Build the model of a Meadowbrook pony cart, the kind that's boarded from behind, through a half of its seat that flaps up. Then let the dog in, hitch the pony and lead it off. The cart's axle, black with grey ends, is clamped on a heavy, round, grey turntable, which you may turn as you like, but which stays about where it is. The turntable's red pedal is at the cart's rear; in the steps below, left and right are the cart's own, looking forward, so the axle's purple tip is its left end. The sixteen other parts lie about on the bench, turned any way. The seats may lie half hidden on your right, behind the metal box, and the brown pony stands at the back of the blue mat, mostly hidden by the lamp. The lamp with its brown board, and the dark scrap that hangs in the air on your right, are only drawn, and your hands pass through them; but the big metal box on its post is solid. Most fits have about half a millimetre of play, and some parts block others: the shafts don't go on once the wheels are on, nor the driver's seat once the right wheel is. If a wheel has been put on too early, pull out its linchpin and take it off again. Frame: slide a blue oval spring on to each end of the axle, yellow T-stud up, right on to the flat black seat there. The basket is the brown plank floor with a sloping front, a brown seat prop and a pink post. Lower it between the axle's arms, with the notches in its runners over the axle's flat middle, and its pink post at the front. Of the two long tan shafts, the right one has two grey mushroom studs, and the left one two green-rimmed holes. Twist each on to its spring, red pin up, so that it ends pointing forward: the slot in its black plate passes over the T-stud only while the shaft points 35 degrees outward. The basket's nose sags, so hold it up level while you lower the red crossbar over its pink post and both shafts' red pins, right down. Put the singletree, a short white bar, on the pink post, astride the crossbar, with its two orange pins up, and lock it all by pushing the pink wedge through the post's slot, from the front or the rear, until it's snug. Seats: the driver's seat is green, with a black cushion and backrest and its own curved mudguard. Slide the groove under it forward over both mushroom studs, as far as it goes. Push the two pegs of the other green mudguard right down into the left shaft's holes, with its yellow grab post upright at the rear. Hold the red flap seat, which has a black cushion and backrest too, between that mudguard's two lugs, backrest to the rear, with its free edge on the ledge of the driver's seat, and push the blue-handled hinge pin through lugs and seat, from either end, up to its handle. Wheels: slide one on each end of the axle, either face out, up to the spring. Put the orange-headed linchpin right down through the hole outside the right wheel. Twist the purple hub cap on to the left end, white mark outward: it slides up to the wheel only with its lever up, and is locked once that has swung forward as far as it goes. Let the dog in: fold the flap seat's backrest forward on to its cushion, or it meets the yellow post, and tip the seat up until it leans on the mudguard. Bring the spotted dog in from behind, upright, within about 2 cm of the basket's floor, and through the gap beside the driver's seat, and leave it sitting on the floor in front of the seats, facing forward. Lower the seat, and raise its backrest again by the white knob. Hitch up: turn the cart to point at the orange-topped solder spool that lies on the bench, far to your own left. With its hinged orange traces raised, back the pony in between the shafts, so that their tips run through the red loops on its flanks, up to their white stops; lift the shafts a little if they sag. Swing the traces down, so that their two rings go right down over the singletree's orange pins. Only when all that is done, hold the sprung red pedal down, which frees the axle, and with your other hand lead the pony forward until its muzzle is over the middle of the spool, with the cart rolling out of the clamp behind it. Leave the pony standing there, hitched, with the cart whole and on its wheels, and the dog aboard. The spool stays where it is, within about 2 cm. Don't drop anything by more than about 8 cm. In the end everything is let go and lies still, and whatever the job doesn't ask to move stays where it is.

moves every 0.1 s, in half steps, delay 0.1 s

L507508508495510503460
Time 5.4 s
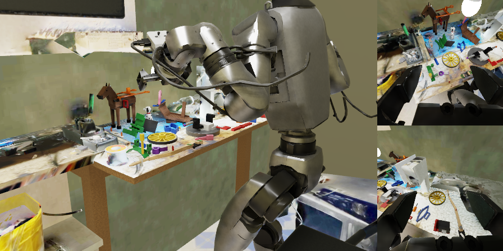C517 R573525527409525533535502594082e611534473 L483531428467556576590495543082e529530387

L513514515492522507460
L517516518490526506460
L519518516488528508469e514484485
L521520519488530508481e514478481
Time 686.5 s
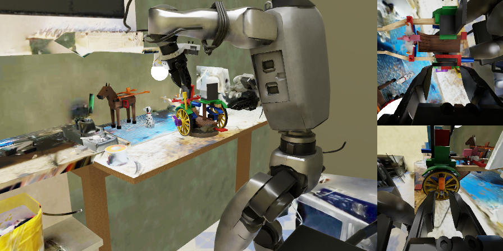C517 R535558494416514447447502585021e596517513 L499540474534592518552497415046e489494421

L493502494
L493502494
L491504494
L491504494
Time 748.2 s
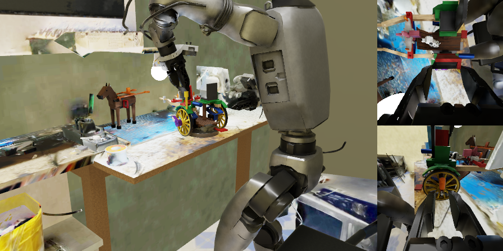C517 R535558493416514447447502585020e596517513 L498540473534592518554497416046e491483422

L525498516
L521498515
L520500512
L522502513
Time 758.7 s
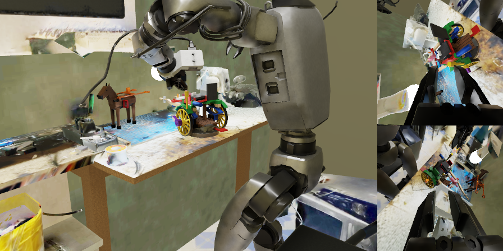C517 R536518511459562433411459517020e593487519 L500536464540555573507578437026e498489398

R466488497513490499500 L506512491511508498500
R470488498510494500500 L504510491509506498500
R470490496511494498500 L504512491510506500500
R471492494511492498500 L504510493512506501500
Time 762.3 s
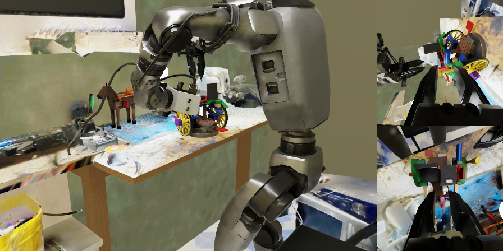C517 R509534486510597477413498451020e548479506 L504546459556523580478597487026e493498404

R485496495509498504500 L504510491495498497500
R485496495507498504500 L504510491
R485496495507498504500 L504508491
R485498495508498502500e486488479 L504508491
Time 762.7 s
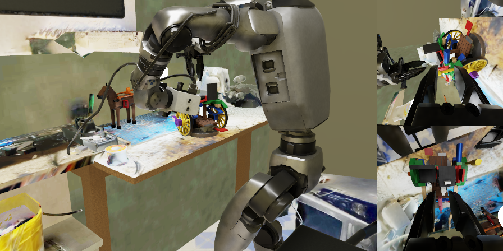C517 R508535484511597481414500450020e547479504 L503546459555524580478597486026e493498404

R486496497507498504500e488486479 L504508491
R487496495503498503500 L504508491
R489496494502500502500 L504508491
R487496493503498503500 L504508491
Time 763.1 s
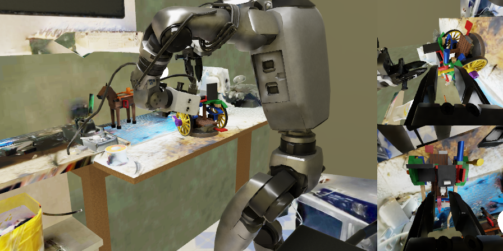C517 R508536484513598485415503448020e545478501 L503546459555524580478597486026e494498404

R487496493 L504508491
R487494495505500503500 L504508491
R487494495505500503500 L504506493
R486494497505500503500 L503504497
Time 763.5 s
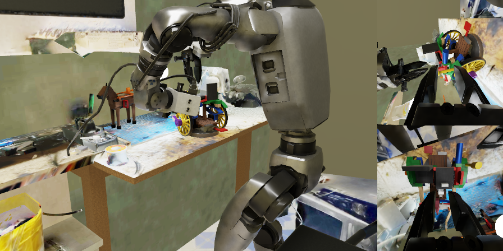C517 R507537482513598487416504446020e543479500 L504547458555525580479596485026e494498404

R486494497505498503500
R486494499505498503500
R488494497505498503500
R490494500e495490485
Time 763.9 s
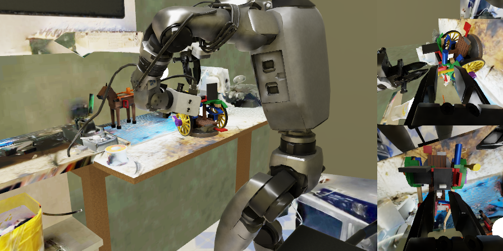C517 R506538482514598488417506445020e543479498 L504547458555525580479597484026e494498404

R489492502e497488487
R490492500
R490492498
R490490498
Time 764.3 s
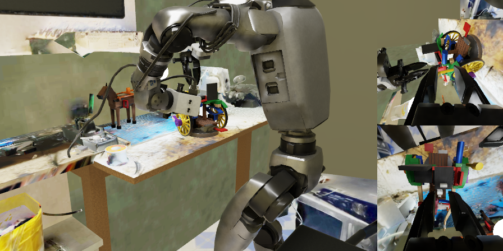C517 R506538482515598491417507445020e542479497 L504547458555525580479597484026e494498404

R490490498
R490490498
R490490498
R490490498
R490490498
R490490498
R492492498
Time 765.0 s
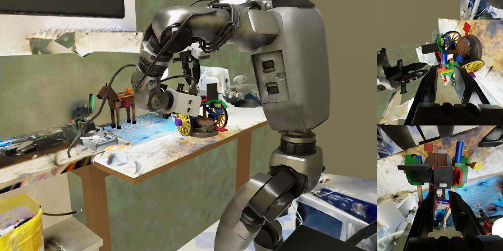C517 R506538482514599491417506445020e542478497 L504547458555525580479597484026e494498404

R497496497
hold
hold
hold
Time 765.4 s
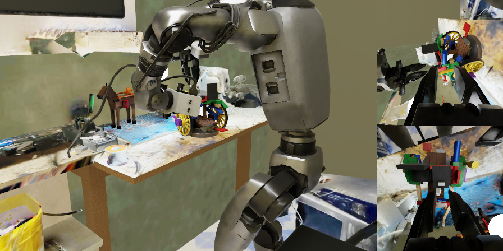C517 R505537482513599491417506445020e542478497 L504547458555525580479597484026e494498404

hold
L505502505
L508504510500502498500
L511504515
L509504514
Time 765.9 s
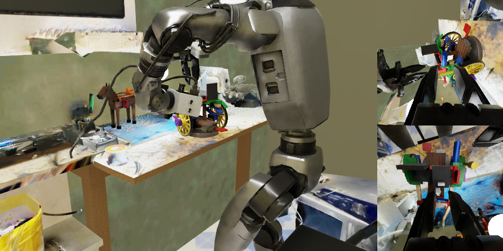C517 R505537482513599491417506445020e542478497 L505548459556524579480597484026e493499405

L508502512
L508500512
L506500511
L506500511
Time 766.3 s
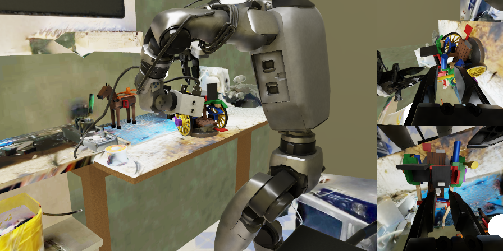C517 R505537482513599491417506445020e542478497 L506548461556525579480597484026e493499405

L506500511
L506500510
L504500509
L504498509
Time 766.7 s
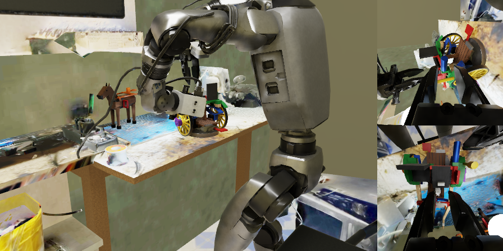C517 R505537482513599491417506445020e542478497 L508549462556525579481597483026e493500406

L504498509
L502498509
L502498509
L502498509
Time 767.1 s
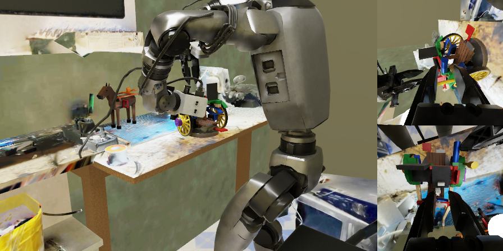C517 R505537482513599491417506445020e542478497 L508549463556525579481597483026e493500406

L502498509
L504498509
L504498509
L504498509
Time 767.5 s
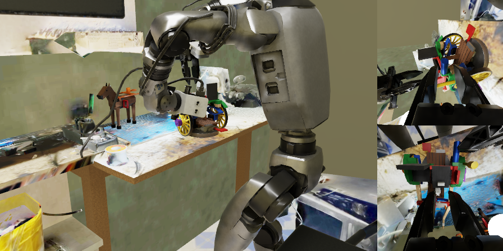C517 R505537482513599491417506445020e542478497 L509549464556525579480597483026e492500407

L504498509
L503498507
L501498504
L499498504
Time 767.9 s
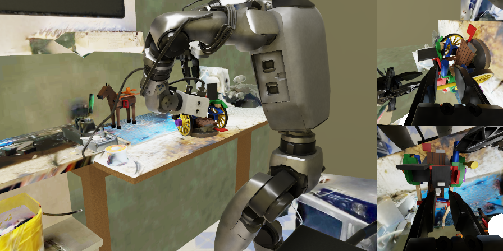C517 R505537482513599491417506445020e542478497 L509550465556525579480597483026e492500407

L499496504
L499496504
L497496503
L497496503
L500496502
L499496504
L499496504
L497496503
L498496502
L498496502
L497496503
L497494503
L497494503
L497494503
L497494505
L497494505
L497496503
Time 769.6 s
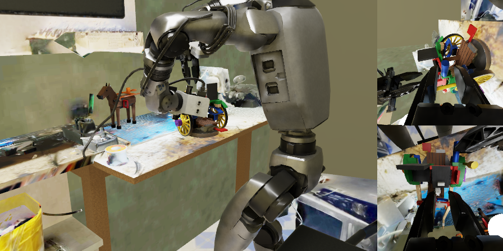C517 R505537482513599491417506445020e542478497 L510549465556525579481597483026e492500407

L498496502
L498496502
L498496502
L497496503
L497496503
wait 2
L500498502502500500494
L500500500502500498494
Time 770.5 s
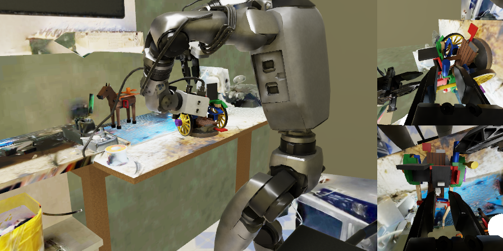C517 R505537482513599491417506445020e542478497 L509549465556525579480597484025e492500407

L500500500502500498488
L498500500500500500489
L500502500500500500491
L500502500500500500493
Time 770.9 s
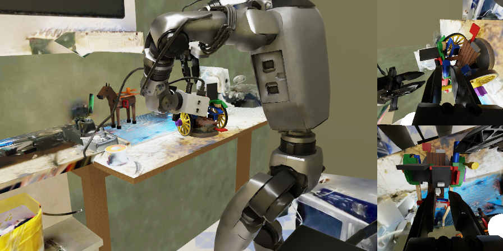C517 R505537482513599491417506445020e542478497 L510549466556523579481597485013e492501407

L500502500500500500495
L500502498500500500495
L500502498500500500504
hold
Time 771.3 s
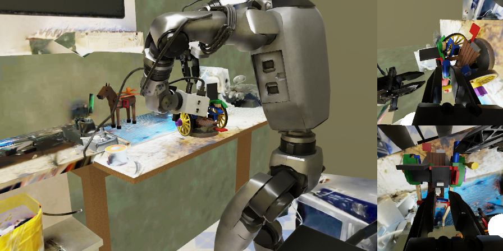C517 R505537482513599491417506445020e542478497 L510549466556523579481597485012e492501407

hold
hold
R500506500497500503500
R502512502493500505500
R503516503492500507500
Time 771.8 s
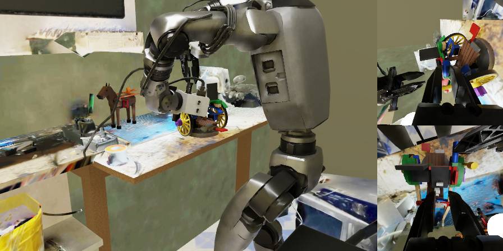C517 R505537481511599488416502446020e542478497 L510549466556523579481597485012e492501407

R505518503493498505500
R505518503495498505500
R503516503495496503500
R503514503
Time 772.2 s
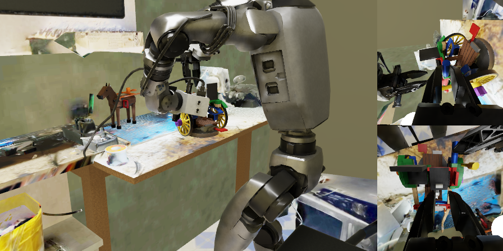C517 R506540482507598484416497445020e544479499 L510549466556523579481597485012e492501407

R504514501
R502514500
R504516501
R504516501
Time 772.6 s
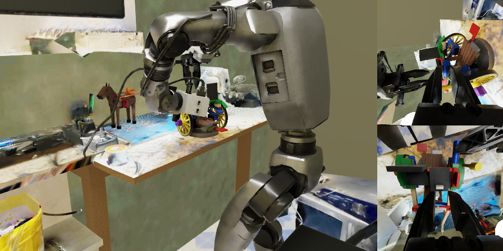C517 R506541482507598483417496445020e544479500 L510549466556523579481597485012e492501407

R504516501
R502516498
R502516500
R502516500
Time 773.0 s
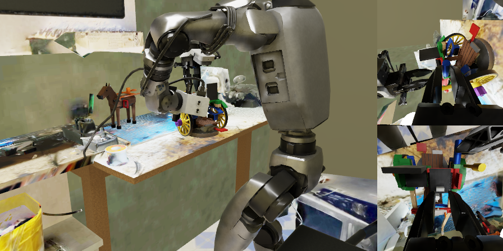C517 R506543481507598483417496445020e543480500 L510549465556523579481597485012e492501407

R502514502
R502510500
R502508502
R502506502
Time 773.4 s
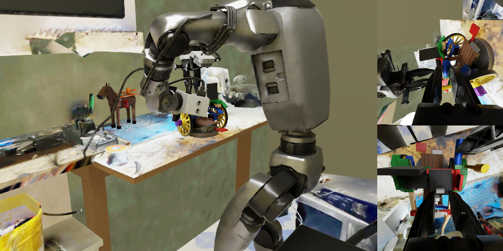C517 R506544481507598483417496445020e543481500 L510549465556523579481597485012e492501407

R502506500
R502504500
R502504500
R502504500
R502504502
R502504502
R502504502
R502504500
R502504500
R502504500
R503506503
R503506503
R504506501
R502504500
R502504500
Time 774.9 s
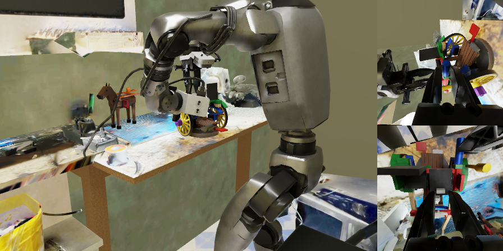C517 R506545481507598483417497445020e543481500 L510549465556523579481597485012e492501407

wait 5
R502502500500500500495
R502500500500500500495
R500500500500500500494
R500500500500502500494
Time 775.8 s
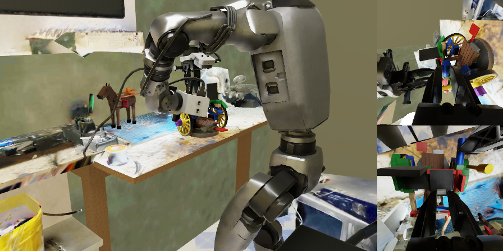C517 R506545481508598483417497444016e543481500 L510549465556523579481597485012e492501407

R500500500500502502494
R500500500500500502495
R500498500500500500495
R500498500500500500495
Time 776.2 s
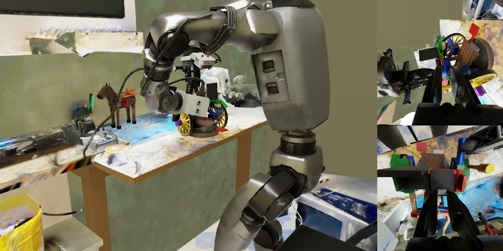C517 R506545481507598483417497445013e543481500 L510549465556523579481597485012e492501407

R500498500500500500507
hold
hold
hold
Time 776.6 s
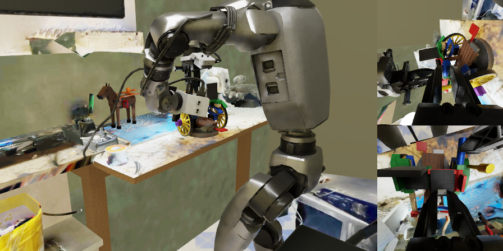C517 R506545482507598483417497445013e543480500 L510549465556523579481597485012e492501407

R500490498511500506500
R501482496521500515500
R504478493528502520500
R506480491530504521500
R508484490530504521500
